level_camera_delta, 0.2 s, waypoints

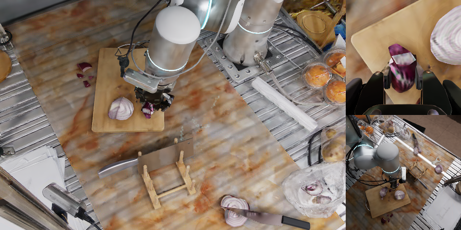R -39 955 519, -18 98 7, -91 -19 37, 33. Camera 999, 4 89 46, 100 -4 0

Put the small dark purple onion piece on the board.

R501507504501500500485
